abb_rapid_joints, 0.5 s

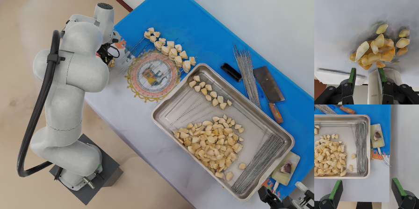R joints -4 -62 -6 -160 -3 126 -4, 346 -365 379, 46 -2 -89, -2 -100 1, 90. L joints 15 31 16 -115 2 117 21, 380 578 20, -49 -9 -86, 19 -98 -1, 46. Camera 133 -17 1363, 20 17 -97, 64 -77 0
T_ROB_R: MoveAbsJ [-4.1,-62.3,-6.4,-160.4,-3.4,125.7,-4.1], vmax, fine, tool0;
T_ROB_R: g_MoveTo 90.4;
T_ROB_L: MoveAbsJ [15.3,31.1,16.3,-115.3,2.4,117.1,20.7], vmax, fine, tool0;
T_ROB_L: g_MoveTo 45.8;

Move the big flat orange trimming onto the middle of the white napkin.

T_ROB_L: MoveAbsJ [15.7,33.0,15.9,-114.7,2.5,118.5,22.2], vmax, fine, tool0;
T_ROB_L: g_MoveTo 46.5;
